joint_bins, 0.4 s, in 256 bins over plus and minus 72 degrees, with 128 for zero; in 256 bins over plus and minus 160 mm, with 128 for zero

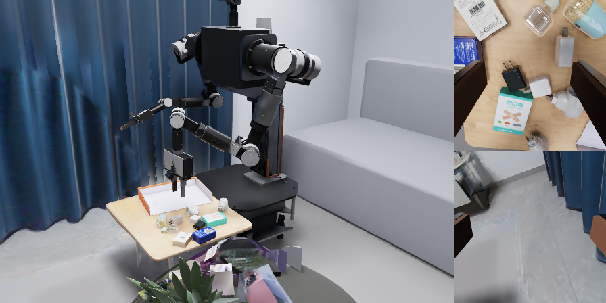R joints 68 -79 -76 -114 32 27 1, 476 -471 249, 93 0 -36, -12 -95 -30, 74. L joints -104 -103 120 -102 5 120 -37, 533 290 183, 2 0 -100, 12 -99 1, 53. Torso joints 406. Base. Camera 1197 1642 898, -52 -78 -34, -83 55 0

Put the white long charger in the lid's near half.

128 128 128 128 128 128 128 255 134 127 140 148 128 106 113 144 128 128 128 128
